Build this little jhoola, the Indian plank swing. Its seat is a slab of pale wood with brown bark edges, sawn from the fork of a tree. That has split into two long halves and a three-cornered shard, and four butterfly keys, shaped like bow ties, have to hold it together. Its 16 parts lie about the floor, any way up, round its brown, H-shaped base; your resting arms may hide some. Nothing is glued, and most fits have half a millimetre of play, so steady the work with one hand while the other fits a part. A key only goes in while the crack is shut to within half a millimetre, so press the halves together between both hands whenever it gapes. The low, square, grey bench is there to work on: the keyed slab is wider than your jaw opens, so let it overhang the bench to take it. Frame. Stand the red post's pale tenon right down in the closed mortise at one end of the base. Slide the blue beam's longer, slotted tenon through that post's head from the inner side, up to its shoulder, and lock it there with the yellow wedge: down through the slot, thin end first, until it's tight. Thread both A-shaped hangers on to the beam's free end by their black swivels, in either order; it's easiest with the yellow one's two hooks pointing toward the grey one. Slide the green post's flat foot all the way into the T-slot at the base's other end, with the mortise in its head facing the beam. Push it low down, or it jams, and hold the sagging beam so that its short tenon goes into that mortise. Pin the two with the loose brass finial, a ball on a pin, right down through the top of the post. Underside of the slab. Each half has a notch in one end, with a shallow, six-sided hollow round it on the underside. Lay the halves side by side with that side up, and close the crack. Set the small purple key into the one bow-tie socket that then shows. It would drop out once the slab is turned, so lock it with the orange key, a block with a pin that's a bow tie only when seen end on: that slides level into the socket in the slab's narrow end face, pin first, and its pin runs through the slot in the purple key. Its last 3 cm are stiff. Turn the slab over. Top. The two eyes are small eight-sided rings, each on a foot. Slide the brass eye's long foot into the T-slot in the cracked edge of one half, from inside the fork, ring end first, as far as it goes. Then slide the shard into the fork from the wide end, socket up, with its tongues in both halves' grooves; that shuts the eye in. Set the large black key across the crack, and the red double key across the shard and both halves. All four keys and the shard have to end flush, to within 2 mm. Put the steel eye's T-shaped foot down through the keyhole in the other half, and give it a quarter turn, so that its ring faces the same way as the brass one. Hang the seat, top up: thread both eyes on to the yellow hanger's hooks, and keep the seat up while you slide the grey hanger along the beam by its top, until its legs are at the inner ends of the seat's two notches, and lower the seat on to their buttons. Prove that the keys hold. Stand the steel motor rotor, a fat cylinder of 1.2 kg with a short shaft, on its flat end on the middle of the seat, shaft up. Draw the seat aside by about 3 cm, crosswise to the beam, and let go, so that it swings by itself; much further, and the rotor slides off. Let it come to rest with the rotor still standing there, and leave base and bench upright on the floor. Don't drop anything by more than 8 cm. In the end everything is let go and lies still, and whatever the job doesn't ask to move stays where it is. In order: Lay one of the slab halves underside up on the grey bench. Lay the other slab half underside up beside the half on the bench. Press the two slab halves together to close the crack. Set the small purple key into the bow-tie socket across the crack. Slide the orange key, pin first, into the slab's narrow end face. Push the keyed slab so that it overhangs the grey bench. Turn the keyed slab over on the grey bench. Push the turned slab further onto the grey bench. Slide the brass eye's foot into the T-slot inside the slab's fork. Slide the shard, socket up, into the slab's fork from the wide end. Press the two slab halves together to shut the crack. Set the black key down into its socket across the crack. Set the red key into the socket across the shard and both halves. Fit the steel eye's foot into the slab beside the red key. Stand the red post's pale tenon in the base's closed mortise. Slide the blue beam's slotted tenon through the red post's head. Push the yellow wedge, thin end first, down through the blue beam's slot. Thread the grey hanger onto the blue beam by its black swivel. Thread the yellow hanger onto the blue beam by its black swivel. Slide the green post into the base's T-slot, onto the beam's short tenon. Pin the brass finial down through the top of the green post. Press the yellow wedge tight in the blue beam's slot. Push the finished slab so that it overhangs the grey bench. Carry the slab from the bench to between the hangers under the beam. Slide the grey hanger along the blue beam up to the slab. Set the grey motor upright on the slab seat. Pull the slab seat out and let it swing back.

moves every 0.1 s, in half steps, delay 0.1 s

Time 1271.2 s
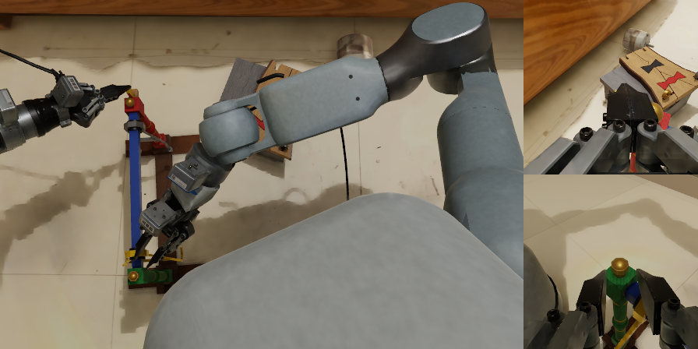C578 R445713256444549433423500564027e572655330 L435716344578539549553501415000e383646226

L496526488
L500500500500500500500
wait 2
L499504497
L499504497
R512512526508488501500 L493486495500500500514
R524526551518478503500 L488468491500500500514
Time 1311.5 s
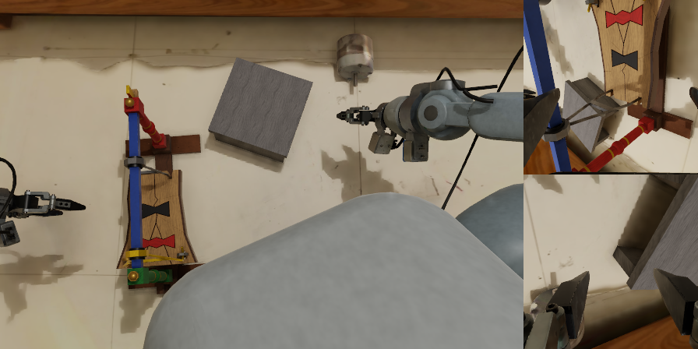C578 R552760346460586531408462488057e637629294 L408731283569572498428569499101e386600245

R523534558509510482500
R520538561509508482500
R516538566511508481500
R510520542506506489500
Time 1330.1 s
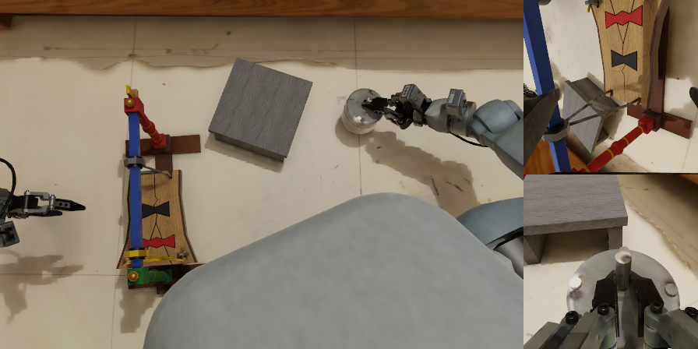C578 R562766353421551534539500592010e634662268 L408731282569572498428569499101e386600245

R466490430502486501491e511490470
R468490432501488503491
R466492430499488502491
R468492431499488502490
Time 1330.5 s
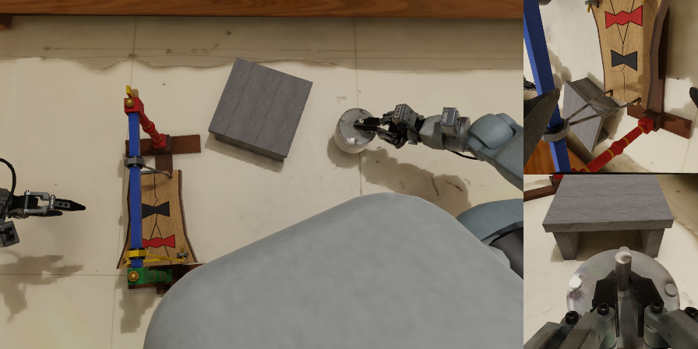C578 R556765340418551527531500595010e636659263 L408731282569572498428569499101e386600245

R462492430499488502491
R458494429499488502490
R453492431499488502491e505498476
R452492433500488500491e501502475
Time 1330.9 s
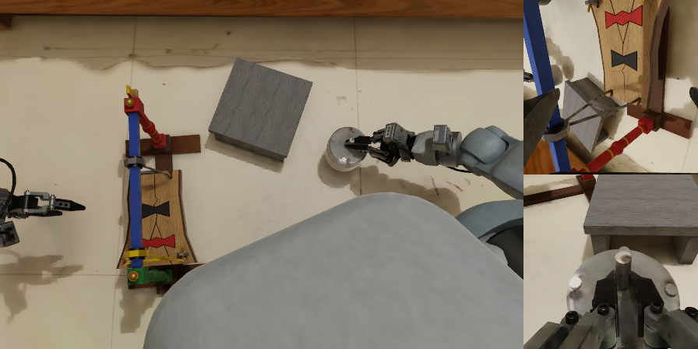C578 R549764327416551520523500597010e638656261 L408731282569572498428569499101e386600245

R448492440501490503490
R442490444501490503491
R439492445499490502491
R436492444499490502491
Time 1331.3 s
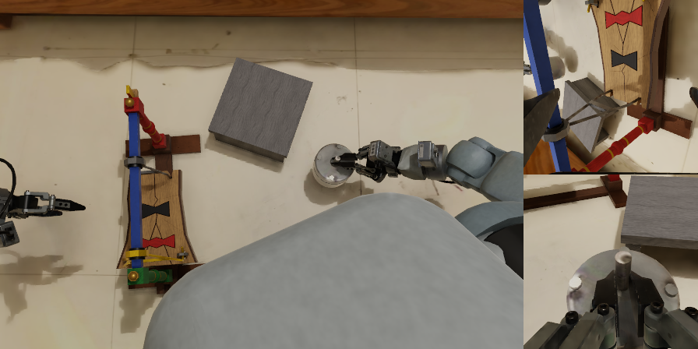C578 R540764316415551514515499599010e638657258 L408731282569572498428569499101e386600245

R432492447499490504490
R428490452499490504491
R426490458499492502491
R424488463499492502491
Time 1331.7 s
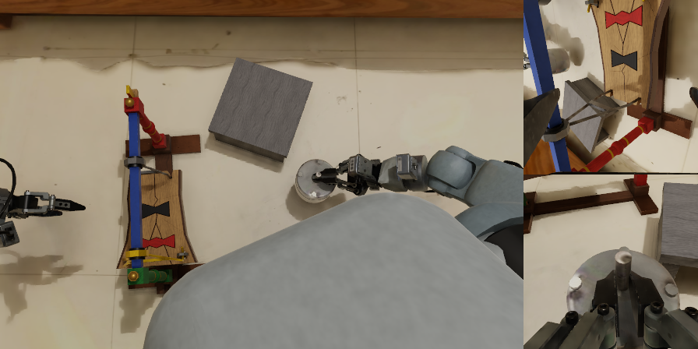C578 R528763307415552508509499600010e637660256 L408731282569572498428569499101e386600245

R422486462500492504491
R422486464500492504491
R448488474499496504491
R453488478500496504491
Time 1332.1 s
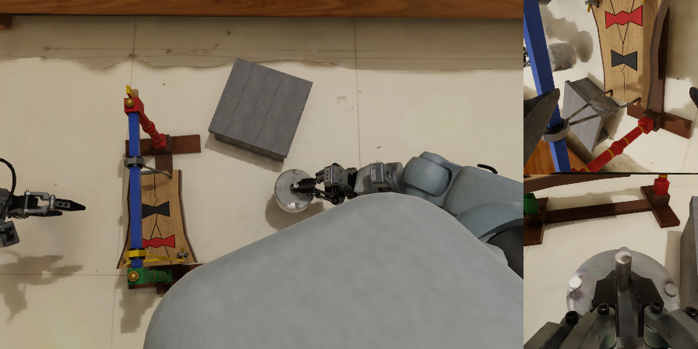C578 R516762301414551504504500600010e634665255 L408731282569572498428569499101e386600245

R453494478501496503491
R448490474499494504491
R462488482
R471490487
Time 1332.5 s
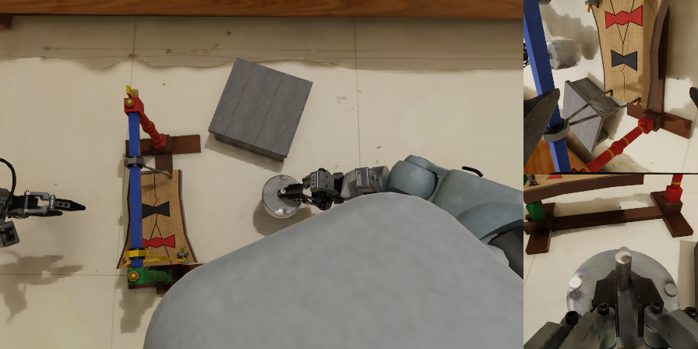C578 R509762298414551501501500600010e632668255 L408731282569572498428569499101e386600245

R471494485
R468492482499496502491
R470490484
R474490488
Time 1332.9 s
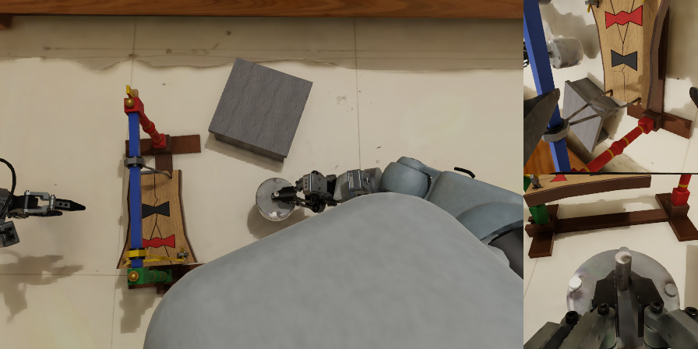C578 R505762296414552500500500600010e630670255 L408731282569572498428569499101e386600245

R475490486
R476490485
R473490486500498504491
R478490490
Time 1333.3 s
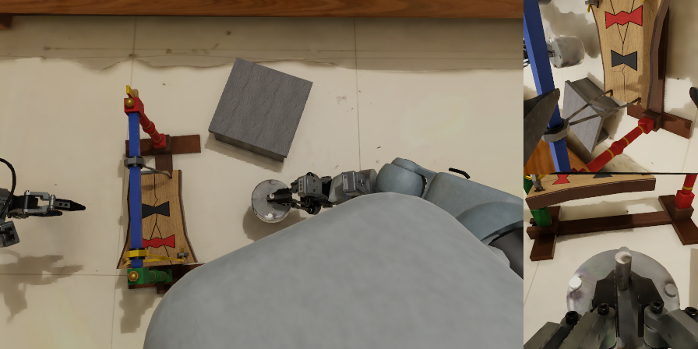C578 R503762295414552500500500600010e629671254 L408731282569572498428569499101e386600245

R486492493
R489494494
R489494494
R490494492
R492494493
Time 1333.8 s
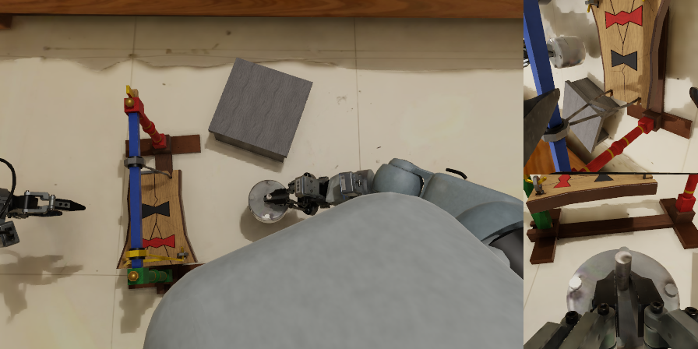C578 R501762294414551500499500600010e629672254 L408731282569572498428569499101e386600245

R494494493
R495496496
R495496496
R497498497
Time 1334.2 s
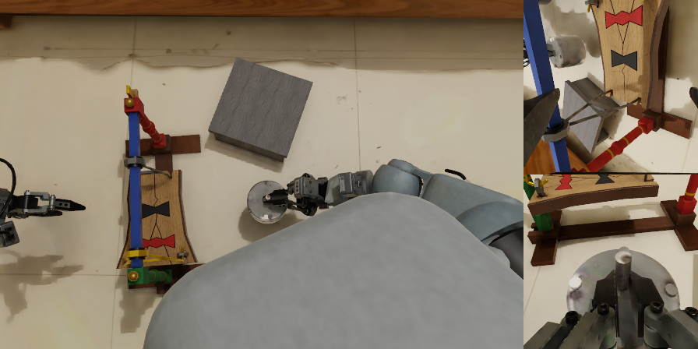C578 R501761294414550499499500600010e629672254 L408731282569572498428569499101e386600245

hold
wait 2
R482486496501498498491
R463472490
R448458489499498502491
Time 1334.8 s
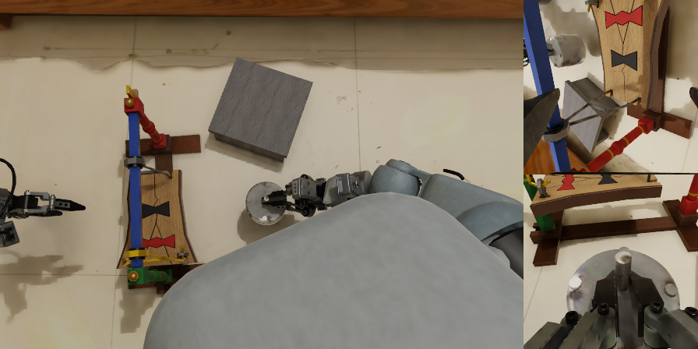C578 R499760293414551498498500600010e628672254 L408731282569572498428569499101e386600245

R446456495501498503491
R450460496502496501491
R451462494
R450460492
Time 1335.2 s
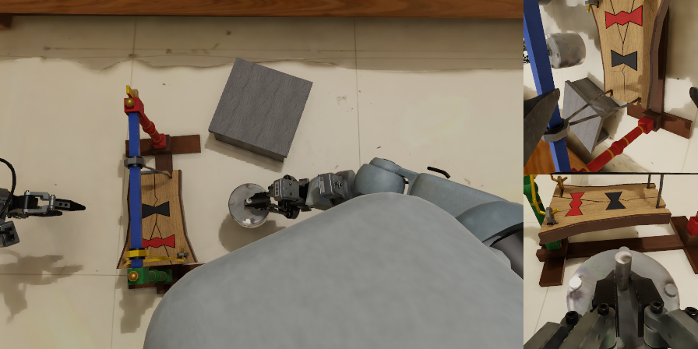C578 R489753291414551497496500600010e626675255 L408731282569572498428569499101e386600245

R450460492500498500490
R450460492
R449458494502496501491
R448458491
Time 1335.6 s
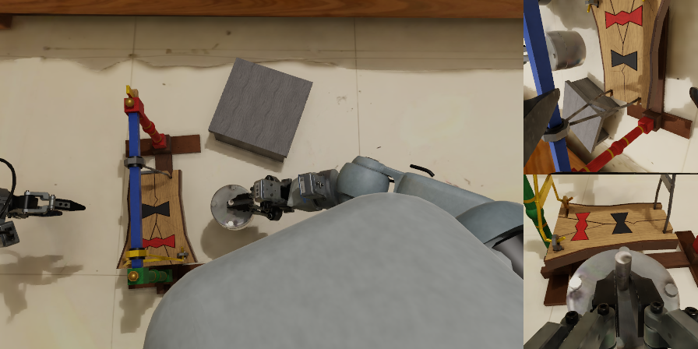C578 R480746288414552495495500600010e622679255 L408731282569572498428569499101e386600245

R447458493
R438466494500498500491
R430472493
R429484497
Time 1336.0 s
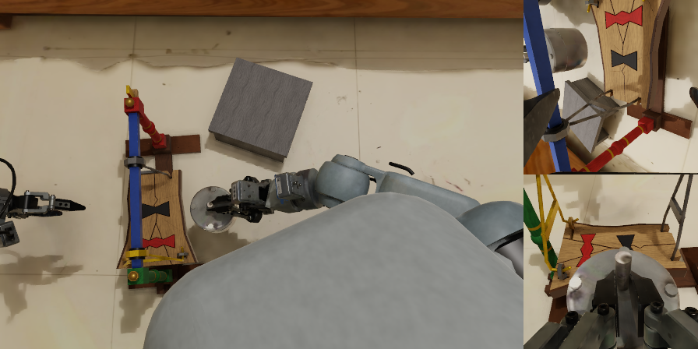C578 R469740286415552494493500600010e616684257 L408731282569572498428569499101e386600245

R435492497
R441504499
R442508502
R441506499
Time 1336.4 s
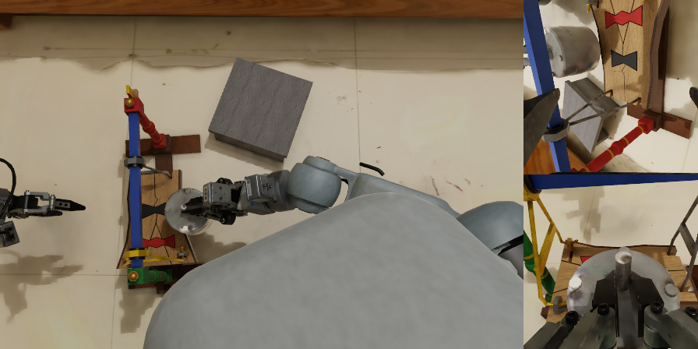C578 R456739285415552494492500600010e605692258 L408731282569572498428569499101e386600245

R439504498
R441506499
R444504501
R463504503
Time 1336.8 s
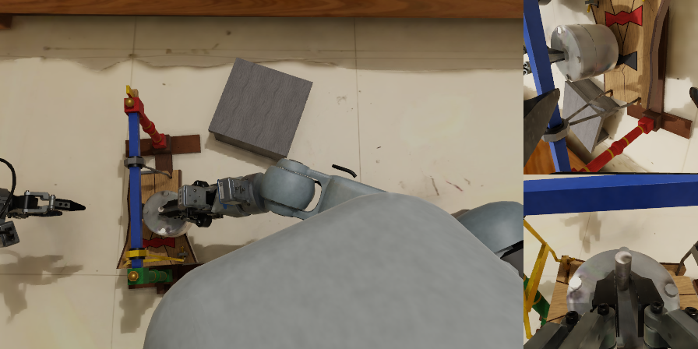C578 R445739284415551493492500600010e595697259 L408731282569572498428569499101e386600245

R469504503
R469506503
R468504501
R474502501
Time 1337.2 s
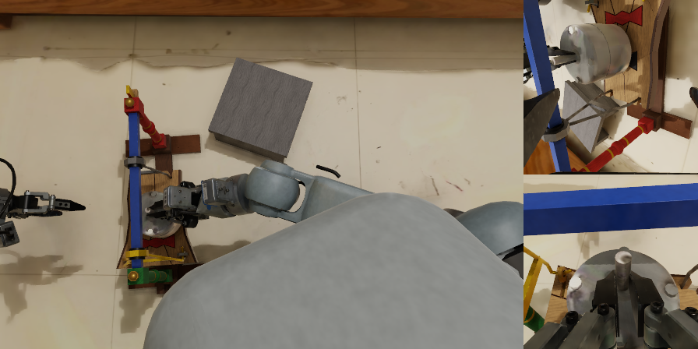C578 R439740284415552493492500600010e589699260 L408731282569572498428569499101e386600245

R486508503
R492514504
R496510505
R495506502
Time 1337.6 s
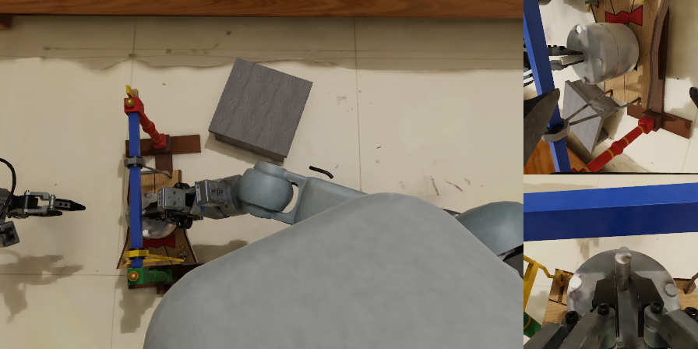C578 R436742284415552494492500600010e587700260 L408731282569572498428569499101e386600245

R497506503
R499508502
R501508503
R504512501e507498511
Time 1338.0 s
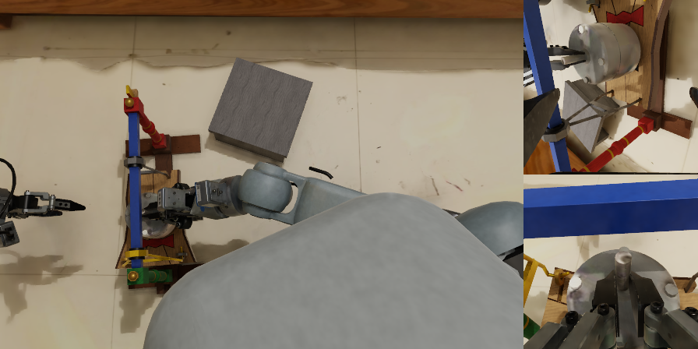C578 R436742284414551493492500600010e587700260 L408731282569572498428569499101e386600245

R504514500e507496511
R506512502
R506512502
R506512502
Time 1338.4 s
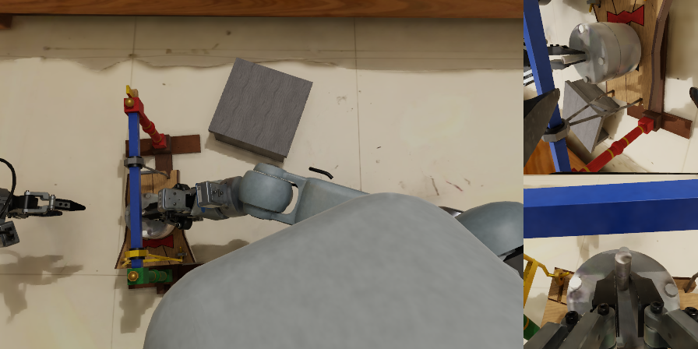C578 R436742283414551494492500600010e587700261 L408731282569572498428569499101e386600245

R506512502
R506512502
R504512501
R504512501
R504510501
R504510501
R504510501
R504508501
R504508501
R502502501
R502496501
R500492500
R496488500
R493490502
R489492500
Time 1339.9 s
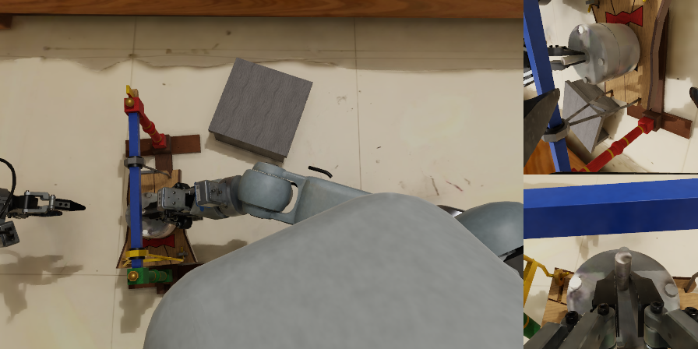C578 R436742284415552494493500600010e587700262 L408731282569572498428569499101e386600245

R489496500
R493500502
R496502500e502498511
R498504499e501498513
